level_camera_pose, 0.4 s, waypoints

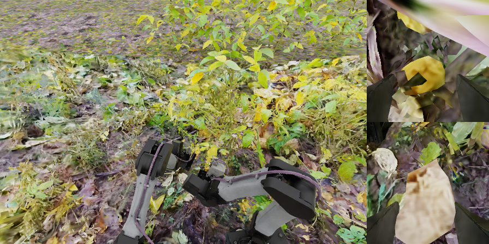R 98 830 452, 12 61 78, 93 20 -30, 58. L 16 966 675, 44 64 63, 82 1 -57, 65. Camera 987, 0 69 72, 100 0 0
R524707363512561578593520470058 L504741419544564563582501443065

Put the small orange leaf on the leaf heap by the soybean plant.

R524707363512561579593521470051 L480726400537568563588496453066
